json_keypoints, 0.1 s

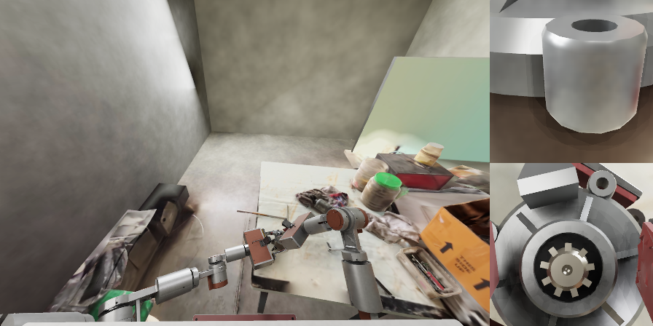R 447 -170 109, 33 36 -87, 72 -69 -1, 44. L 448 -168 55, 29 -95 -8, -96 -29 0, 84. Base. Camera 58 -2 801, 80 0 -61, -1 -100 0
{"right": {"points": [407.3, -212.8, 213.7, 424.1, -147.7, 109.4, 470.5, -191.8, 108.9]}, "left": {"points": [413.4, -53.3, 64.4, 398.0, -182.7, 54.4, 497.4, -153.0, 54.8]}, "base": [0.0, 0.0, 0.000]}

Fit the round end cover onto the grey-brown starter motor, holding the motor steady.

{"right": {"points": [407.3, -212.8, 213.7, 424.9, -148.4, 109.3, 469.8, -191.1, 109.0]}, "left": {"points": [413.4, -53.3, 63.9, 397.9, -182.8, 53.9, 497.6, -153.0, 54.4]}}
